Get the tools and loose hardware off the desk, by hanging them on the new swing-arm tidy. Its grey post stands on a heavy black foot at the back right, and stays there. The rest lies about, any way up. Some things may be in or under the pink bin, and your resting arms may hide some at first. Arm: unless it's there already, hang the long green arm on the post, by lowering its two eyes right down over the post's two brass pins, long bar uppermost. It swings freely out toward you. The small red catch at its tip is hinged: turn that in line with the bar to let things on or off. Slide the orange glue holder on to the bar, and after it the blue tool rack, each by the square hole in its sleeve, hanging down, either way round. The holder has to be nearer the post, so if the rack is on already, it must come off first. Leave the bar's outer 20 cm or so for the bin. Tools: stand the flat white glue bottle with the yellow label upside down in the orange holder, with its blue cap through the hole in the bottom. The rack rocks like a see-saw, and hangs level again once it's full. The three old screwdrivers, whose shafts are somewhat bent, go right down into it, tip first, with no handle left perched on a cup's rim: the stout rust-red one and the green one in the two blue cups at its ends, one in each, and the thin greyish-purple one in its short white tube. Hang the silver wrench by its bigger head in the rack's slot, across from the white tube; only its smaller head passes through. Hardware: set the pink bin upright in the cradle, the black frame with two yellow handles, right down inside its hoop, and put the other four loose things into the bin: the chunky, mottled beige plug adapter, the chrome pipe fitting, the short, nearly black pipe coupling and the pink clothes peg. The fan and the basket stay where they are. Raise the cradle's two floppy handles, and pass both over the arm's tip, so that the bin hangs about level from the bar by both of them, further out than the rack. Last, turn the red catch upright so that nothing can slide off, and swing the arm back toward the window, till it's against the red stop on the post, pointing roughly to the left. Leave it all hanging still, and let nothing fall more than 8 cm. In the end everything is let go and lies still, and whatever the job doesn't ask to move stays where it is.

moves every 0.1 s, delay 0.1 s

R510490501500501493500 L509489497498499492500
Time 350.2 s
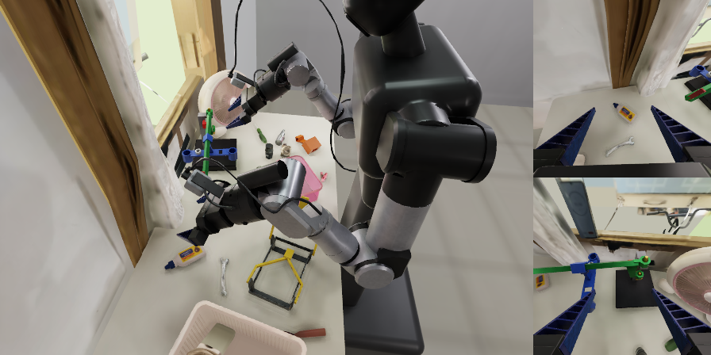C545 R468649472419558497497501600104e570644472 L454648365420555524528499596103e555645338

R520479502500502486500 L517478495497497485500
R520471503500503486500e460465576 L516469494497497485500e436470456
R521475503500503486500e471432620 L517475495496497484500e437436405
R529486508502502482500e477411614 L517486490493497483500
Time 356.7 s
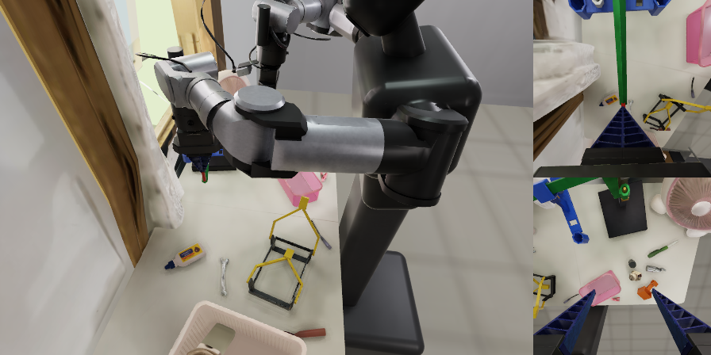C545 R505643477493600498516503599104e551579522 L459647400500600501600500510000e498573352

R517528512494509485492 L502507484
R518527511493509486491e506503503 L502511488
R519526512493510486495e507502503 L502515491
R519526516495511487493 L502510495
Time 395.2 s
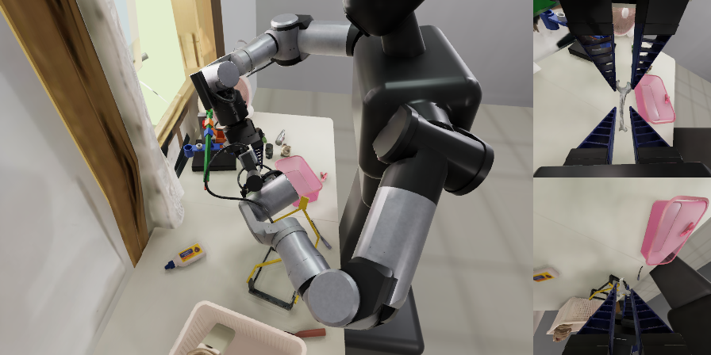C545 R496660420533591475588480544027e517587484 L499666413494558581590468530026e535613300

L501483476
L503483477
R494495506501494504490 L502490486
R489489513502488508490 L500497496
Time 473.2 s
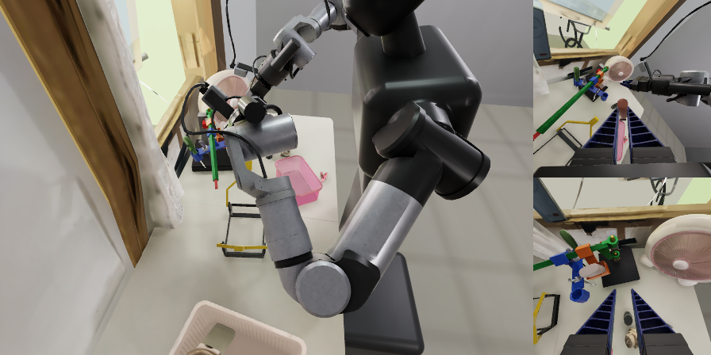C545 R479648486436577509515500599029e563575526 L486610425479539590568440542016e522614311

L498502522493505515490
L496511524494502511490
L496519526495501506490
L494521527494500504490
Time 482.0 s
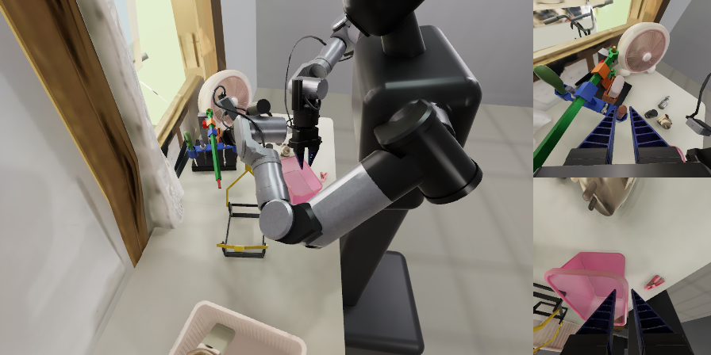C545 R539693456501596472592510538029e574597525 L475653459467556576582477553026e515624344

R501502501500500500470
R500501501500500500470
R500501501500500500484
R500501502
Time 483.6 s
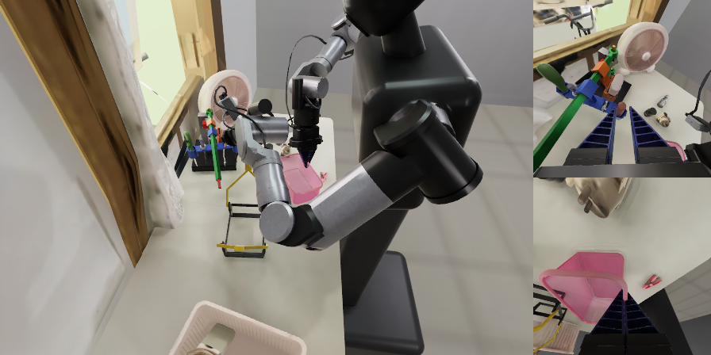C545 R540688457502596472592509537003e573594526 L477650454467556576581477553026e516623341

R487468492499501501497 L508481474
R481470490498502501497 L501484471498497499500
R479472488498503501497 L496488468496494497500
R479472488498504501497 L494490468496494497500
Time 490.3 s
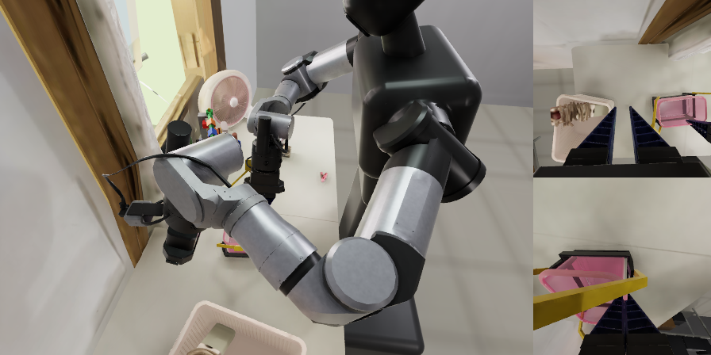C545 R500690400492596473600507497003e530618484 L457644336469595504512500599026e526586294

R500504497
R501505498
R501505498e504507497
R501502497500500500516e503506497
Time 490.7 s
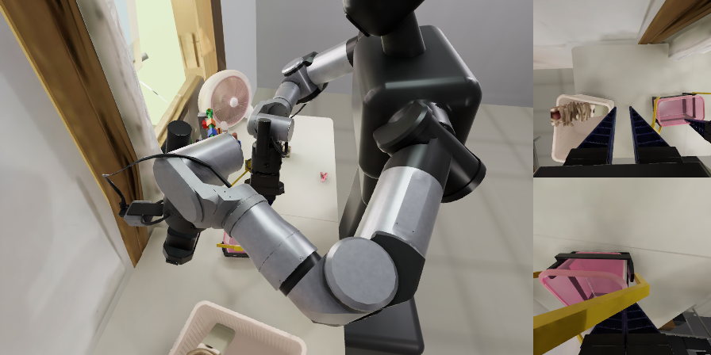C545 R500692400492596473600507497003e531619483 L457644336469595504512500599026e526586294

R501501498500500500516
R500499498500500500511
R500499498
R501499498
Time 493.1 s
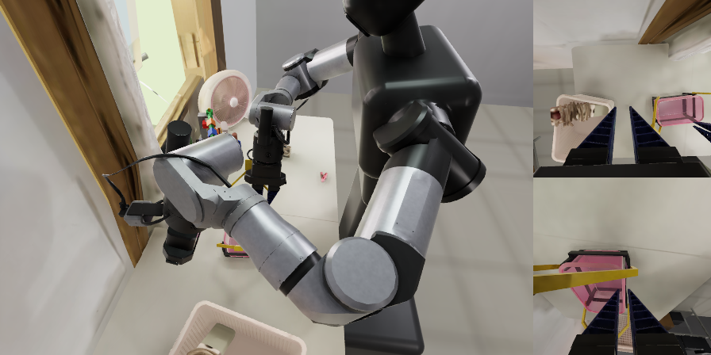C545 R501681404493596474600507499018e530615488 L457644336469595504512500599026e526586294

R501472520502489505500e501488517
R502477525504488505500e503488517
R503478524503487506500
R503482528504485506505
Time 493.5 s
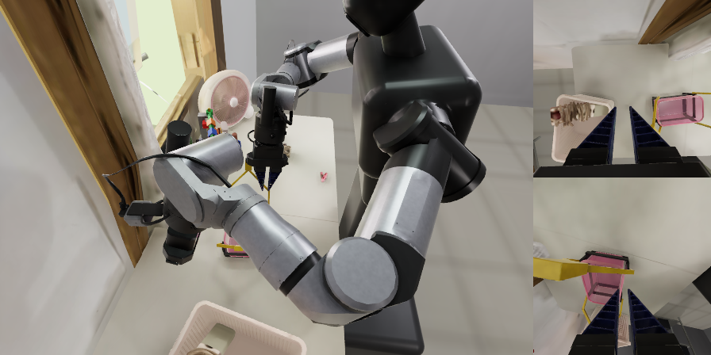C545 R502672415490597477598514517018e531609495 L457644336469595504512500599026e526586294

R503484529505484506505
R502489530505485506509
R503492531505484506507
R504496531505484505510
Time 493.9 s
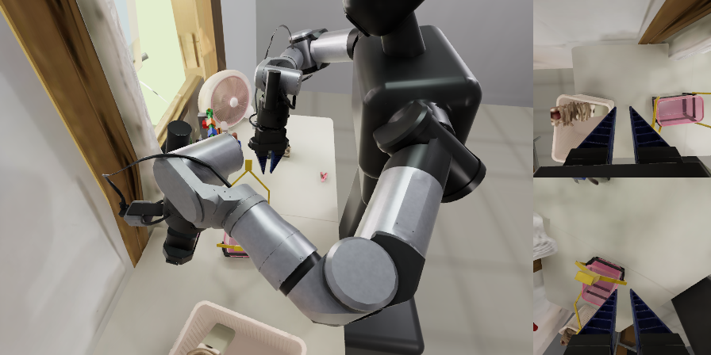C545 R503667427487598482591519537026e534603503 L457644336469595504512500599026e526586294

R504499531505484505507e517493519
R504502531505484505510e519496518
R504505531506484505507
R504507531506484504509
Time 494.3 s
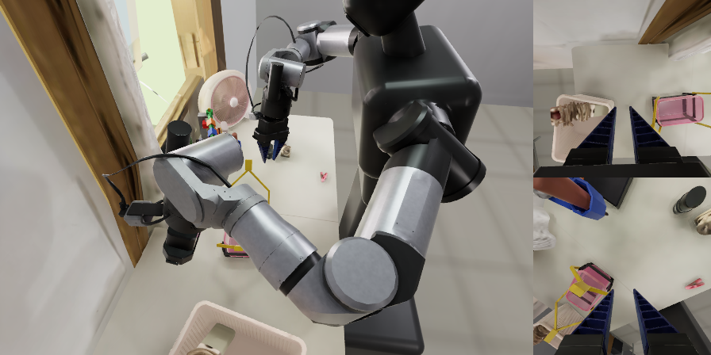C545 R504668441484598487577521560039e541599511 L457644336469595504512500599026e526586294

R505508531506485504506
R504510531506485504510
R505511530506484503507
R505511531506485503508
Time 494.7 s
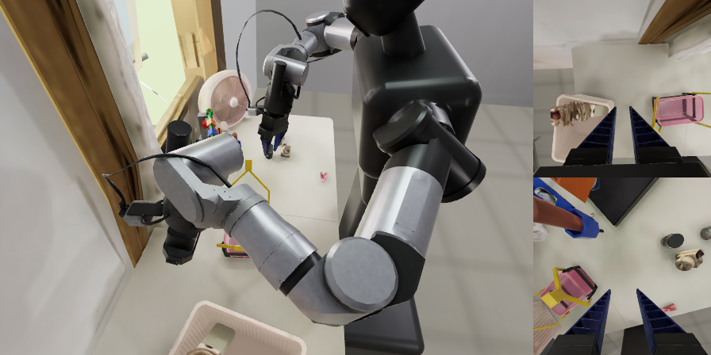C545 R505672454480598492560518578050e548594518 L457644336469595504512500599026e526586294

R505511530506485503505
R505510530507485502500
R505510531507485502500e518494508
R503506517503491501500e512499505
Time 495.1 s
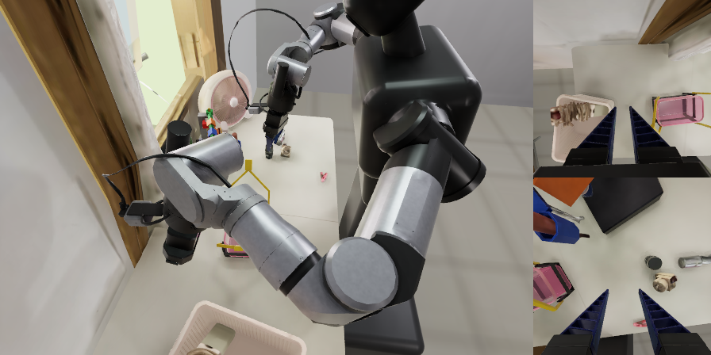C545 R507677470477597498537511592056e556590523 L457644336469595504512500599026e526586294

R502504515503493501500
R500503518504490502500
R503504520504491501500
R502502510502495501500
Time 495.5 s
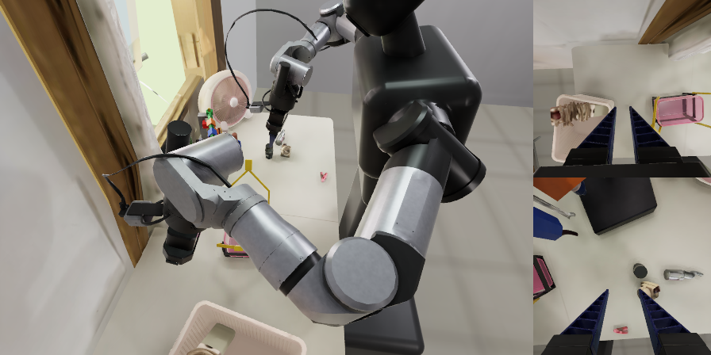C545 R508678477476597500525506597056e560587525 L457644336469595504512500599026e526586294

R501501508502496501500
R501501508502495501500
R502501508502495500500
R502501506502495500500
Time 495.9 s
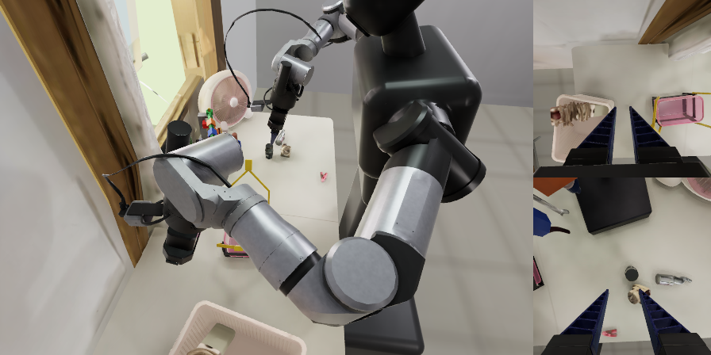C545 R508679481475597502519503598056e562585525 L457644336469595504512500599026e526586294

R501501505501497500500
R501500505501497501500
R501500505501497501500
R501501504501497500500
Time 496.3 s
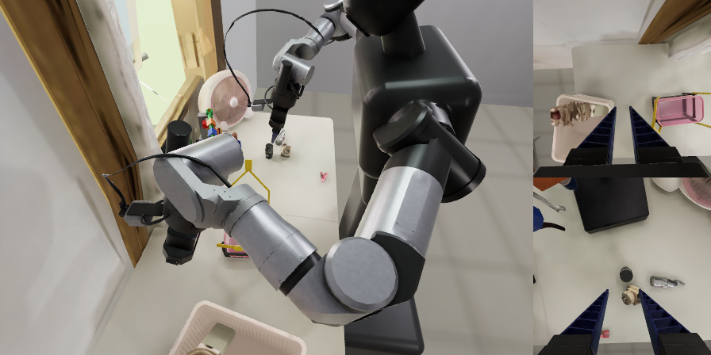C545 R509679484474597503515501599056e563584526 L457644336469595504512500599026e526586294

R501500503501497500500
hold
hold
R500500498
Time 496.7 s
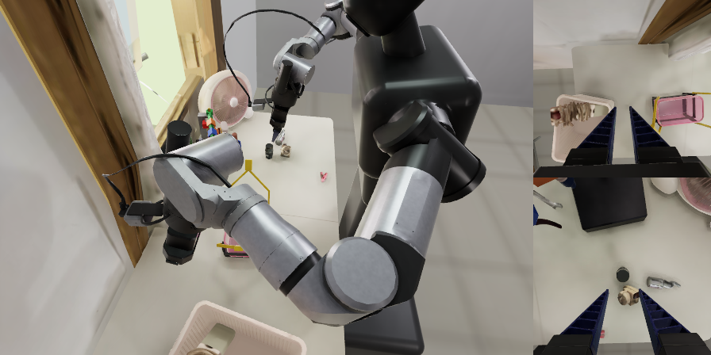C545 R509679486474597504513500599056e564583526 L457644336469595504512500599026e526586294

R500500498
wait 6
R496512500
R493525501
R494530502500502499500
R494528503
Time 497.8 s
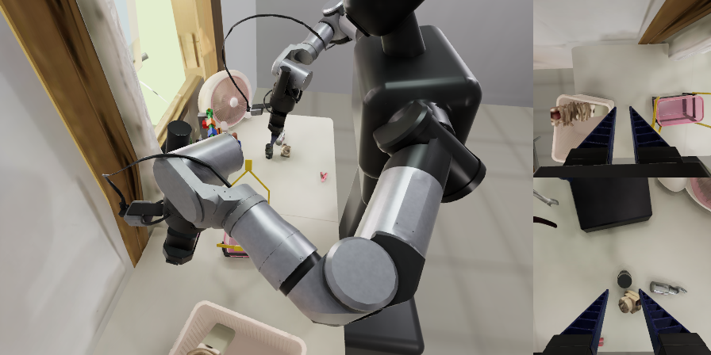C545 R507687485474597503512500599056e562589525 L457644336469595504512500599026e526586294

R494526502
R494526502
R497515502500501500460
R500504502500501500460
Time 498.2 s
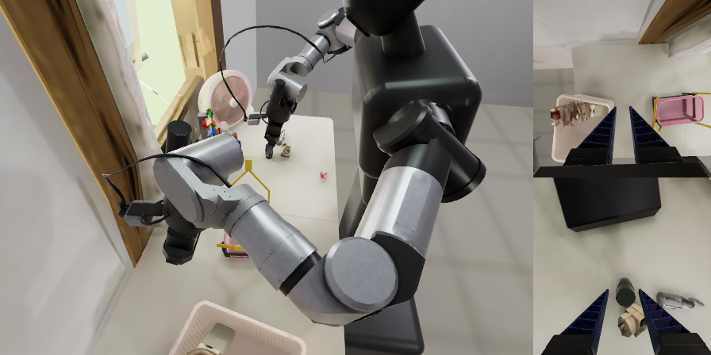C545 R504696485474597503513500599043e560595523 L457644336469595504512500599026e526586294

R500500502500501500460
R500500501500500500469
R500500501500500500469
R500500501500501500469
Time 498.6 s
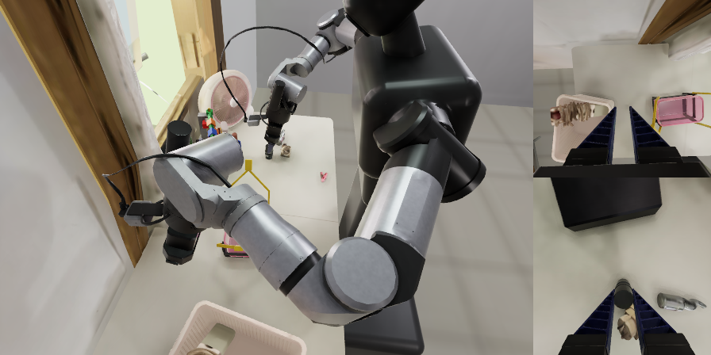C545 R504696485474597503513500599032e561594523 L457644336469595504512500599026e526586294

R500486501500500499490
R500472501
R499474493499493499490
R505485485498486496490e499495501
R508487480497483495490e498498500
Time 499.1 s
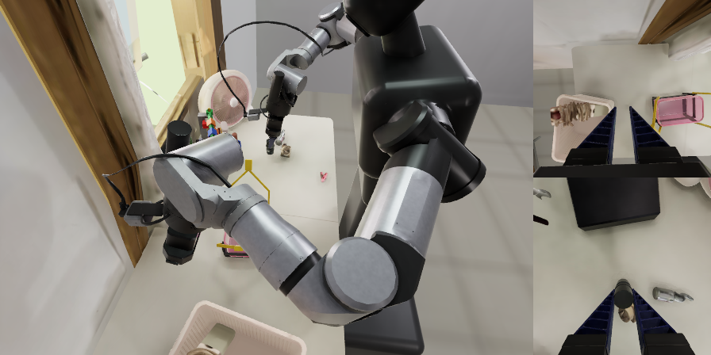C545 R506687483479598499502501600032e560590524 L457644336469595504512500599026e526586294

R508485476496483496490
R508483473497484497490
R508481473497484498490
R508481470496484498490
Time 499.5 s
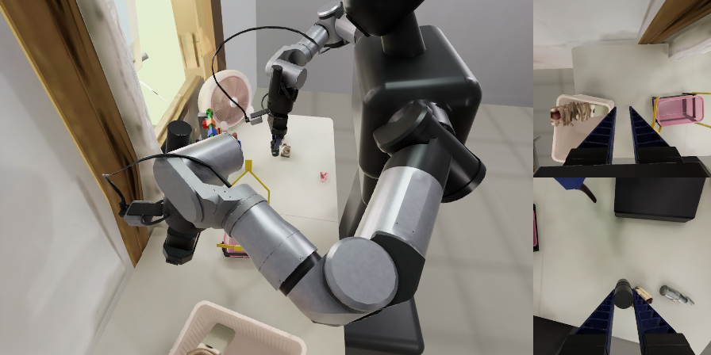C545 R511681472486598490477507597032e558589523 L457644336469595504512500599026e526586294

R507481471496485498490
R506481470497485499490
R505480471497486500490
R506481470497486500490
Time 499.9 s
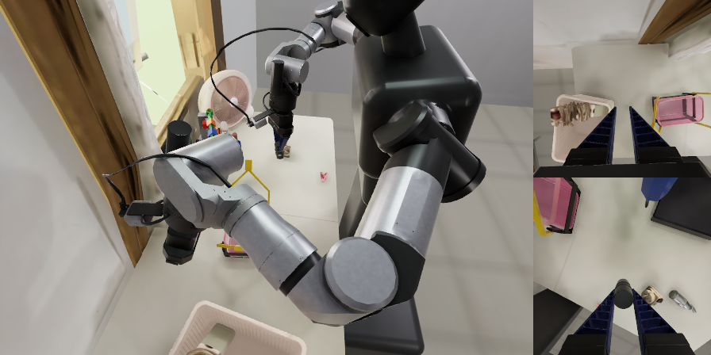C545 R514675462490598483459511591032e554589522 L457644336469595504512500599026e526586294

R504481470497486501490
R504481469497485501490
R503482469497485501490
R502483468497486502490e481511486
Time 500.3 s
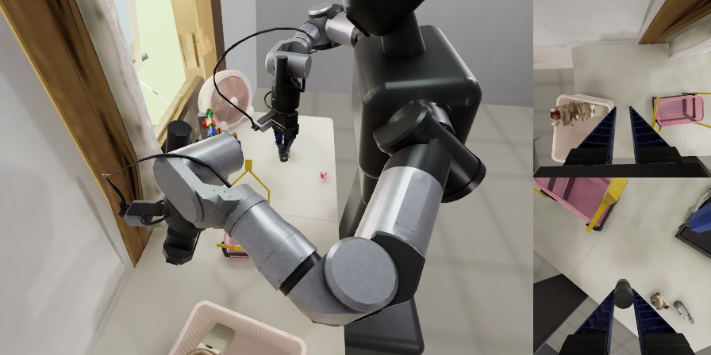C545 R516666447495597477439515578032e546590518 L457644336469595504512500599026e526586294

R501483468498486502490e479511484
R499484467498484502490
R497486468498484503490
R495489469498484503490
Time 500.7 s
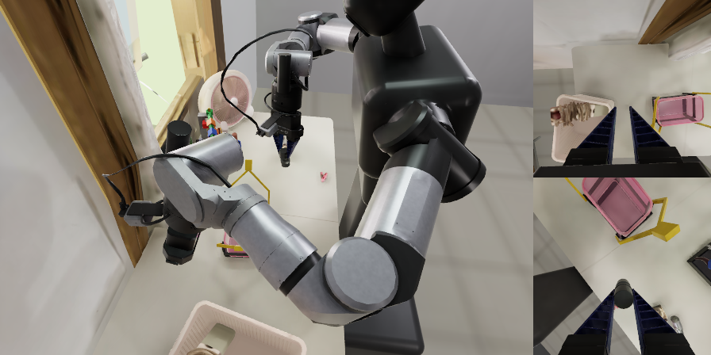C545 R516660434497596473422515561032e537594510 L457644336469595504512500599026e526586294

R494490468498483503490
R491493468499483503490
R489496469499483504490
R485500471499483504490
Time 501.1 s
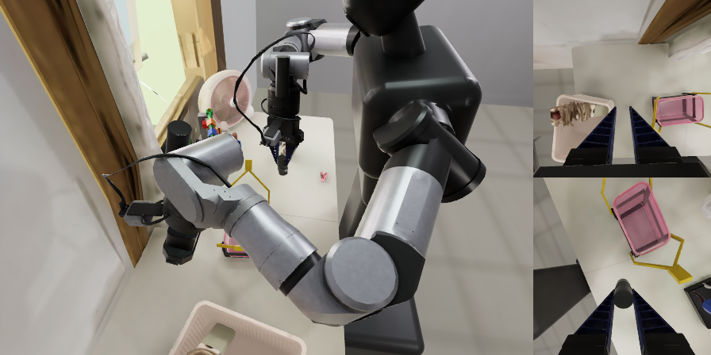C545 R513657420500595470408512538032e527595500 L457644336469595504512500599026e526586294

R482504474500482504490
R479509477500483504490e488509474
R476512479500484505490e491510476
R475516483500489503490
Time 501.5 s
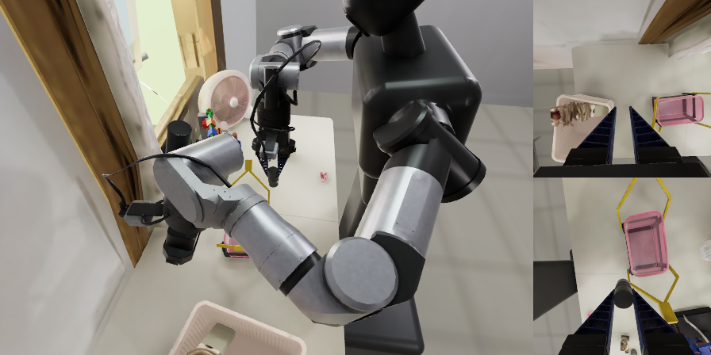C545 R505660410501595470401505511032e521598489 L457644336469595504512500599026e526586294

R475519486501493502490
R474521490502497502490
R474522492503499502490
R475523495503500501490
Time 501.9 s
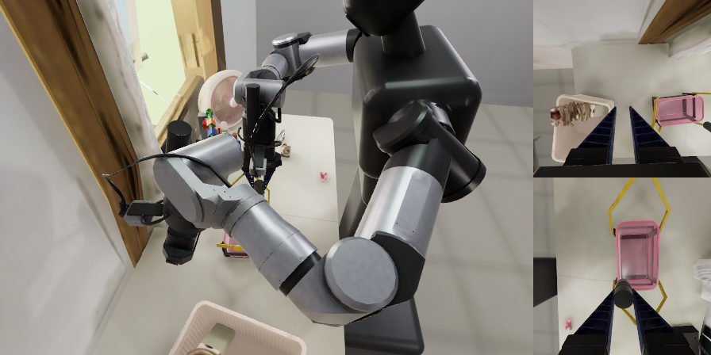C545 R496668405501596472400502504032e519600482 L457644336469595504512500599026e526586294

R476524496502500501490
R483528499
R492530500
R499520501
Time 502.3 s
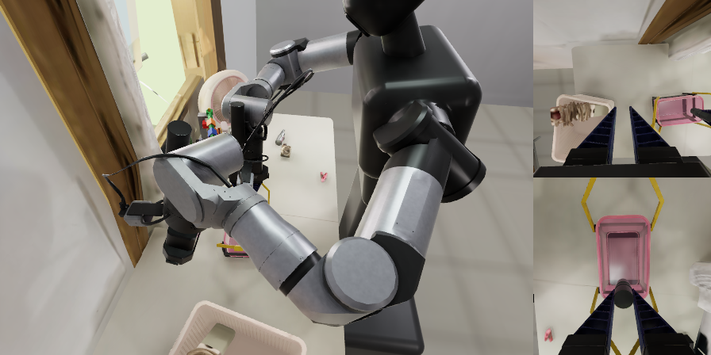C545 R487678404499596474400500503032e518603476 L457644336469595504512500599026e526586294

R500517501
R499518500
R501519501
R500514500e505511496
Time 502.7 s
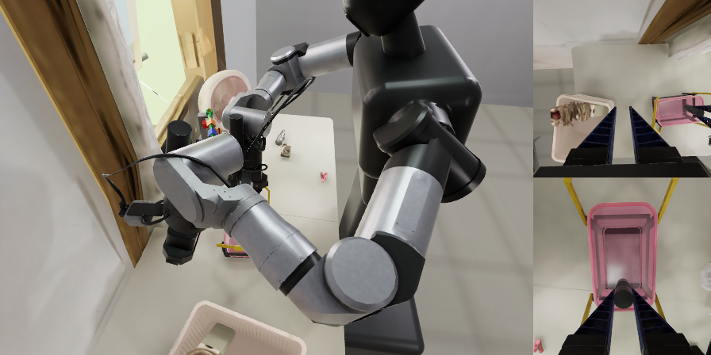C545 R487687404499596474400500503032e520607475 L457644336469595504512500599026e526586294

R500508501e504509497
R501506500
R499507500
R500508500
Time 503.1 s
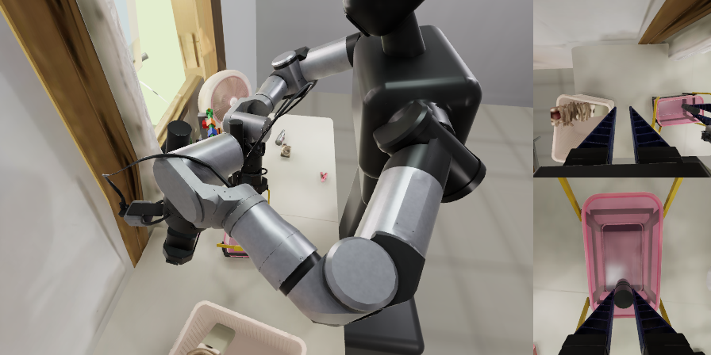C545 R487690404499596474400500503032e521610474 L457644336469595504512500599026e526586294

R500507500
R500506500
R500506500
R500507500
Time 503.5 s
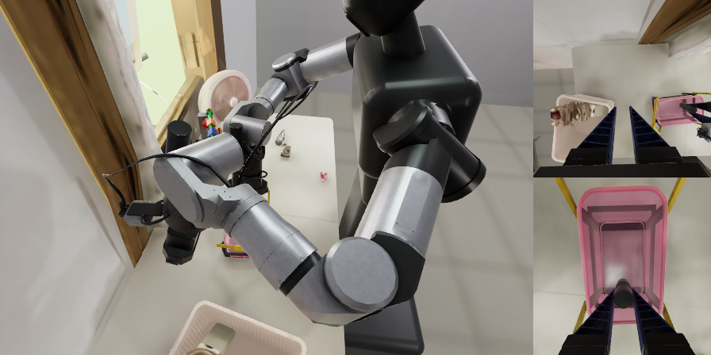C545 R487692404499596474400500504032e522611473 L457644336469595504512500599026e526586294

R500504500
hold
hold
hold
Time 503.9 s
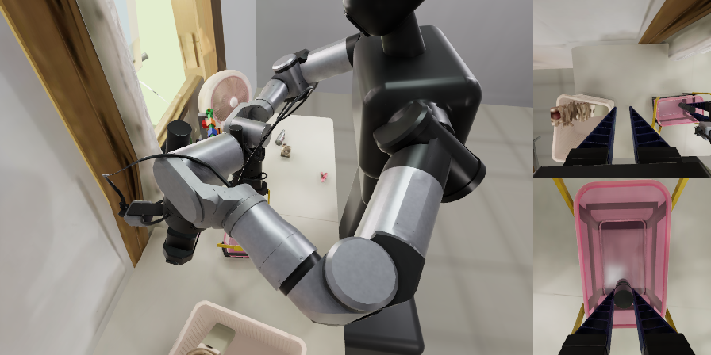C545 R487694404499597474400500504032e522612473 L457644336469595504512500599026e526586294

R500500500501500500514
R500500500501500500510
R500500500500500500508
hold
hold
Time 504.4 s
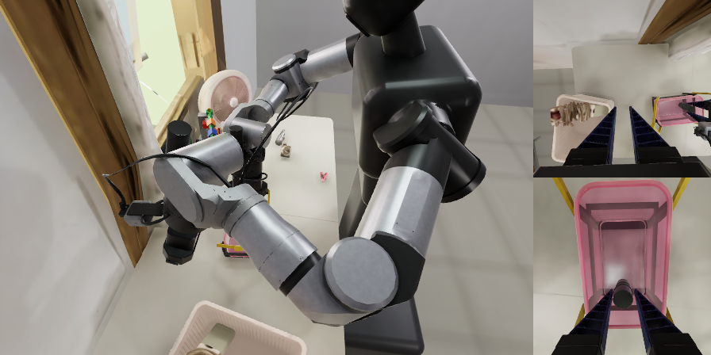C545 R487694404499597474400500503042e521611473 L457644336469595504512500599026e526586294

hold
R500485500
R500470500
R498462499
R499464500
R502466506
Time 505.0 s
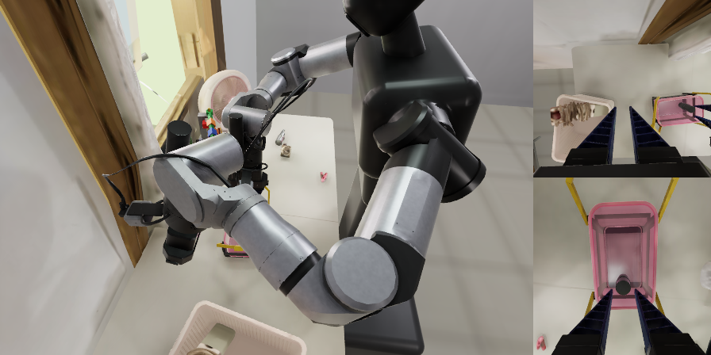C545 R487683404500597474400501504042e520607475 L457644336469595504512500599026e526586294

R505467512501500501500
R507469516502501501500
R508470516e501491515
R508472519502501501500e503490517
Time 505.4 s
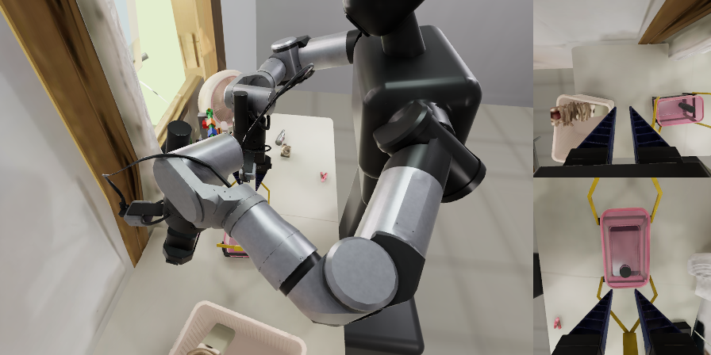C545 R490670410499597476400500505042e519601481 L457644336469595504512500599026e526586294

R509473521
R510475523502500501500
R510477525502501501500
R512481526502501500505
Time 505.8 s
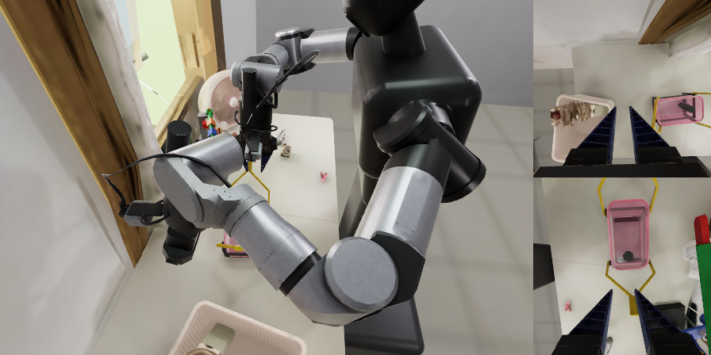C545 R494658421498598479400499507042e521595490 L457644336469595504512500599026e526586294

R512484528503502501505e508480524
R514490530503502501507e511480525
R514494531503501501505
R515501531503501500506
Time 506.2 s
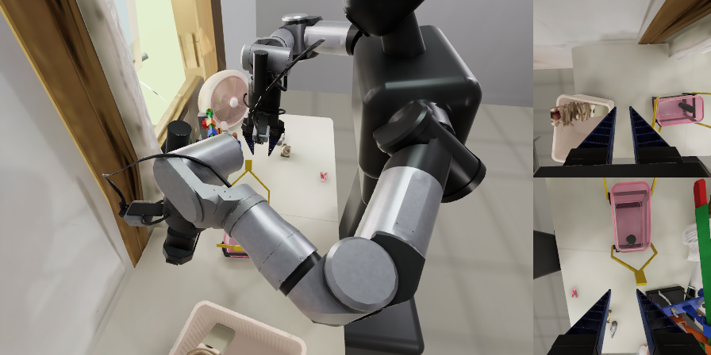C545 R499654432496598483400498509049e525590499 L457644336469595504512500599026e526586294

R515504531503501500500
R515508531503502500506
R514511530503502501505e521492522
R514514529503501501506e521492521
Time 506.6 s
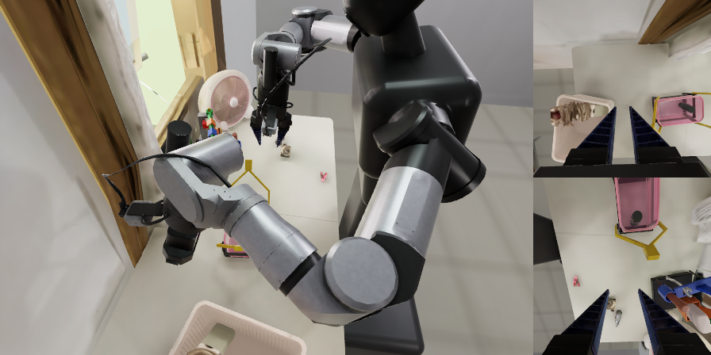C545 R505657446495599488401497512057e534587510 L457644336469595504512500599026e526586294

R514516529503501500500
R514518528502501500505
R514519527502501500500
R515520527503502500505
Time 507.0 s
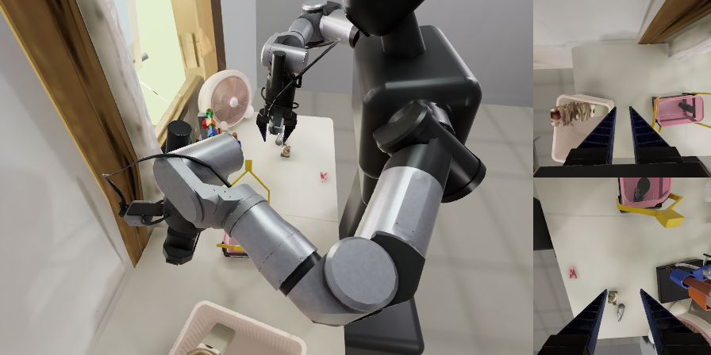C545 R510664458494599491401495513063e544585517 L457644336469595504512500599026e526586294

R514520527503502500500
R514521526
R514521526502501500500
R514521527503502500500
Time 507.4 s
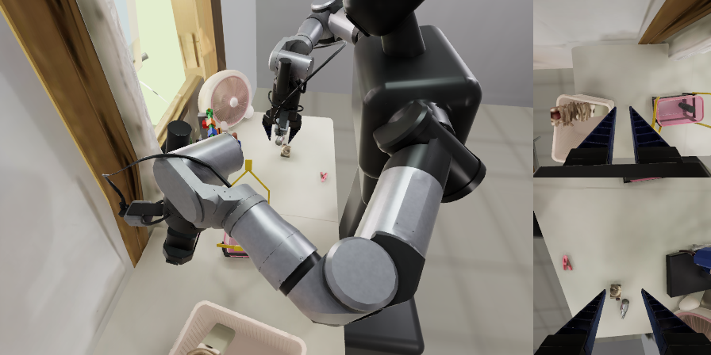C545 R515672470493600495401493516066e552585522 L457644336469595504512500599026e526586294

R515520526503502499500
R509512515
R508510514
R506511517501501501500
